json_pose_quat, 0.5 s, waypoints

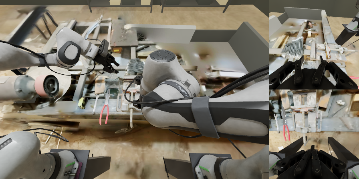R 269 -35 167, -8 8 -99, 2 -100 -8, 1. L 560 136 166, -1 -70 -72, -100 -3 5, 65. Camera 66 2 715, 51 2 -86, 2 -100 -1
{"right": {"position": [0.269, -0.035, 0.167], "rotation": [0.040, -0.998, -0.011, 0.040], "gripper": 0.001}, "left": {"position": [0.560, 0.136, 0.166], "rotation": [0.277, 0.673, -0.637, 0.253], "gripper": 0.065}}

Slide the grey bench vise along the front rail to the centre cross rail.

{"done": true}
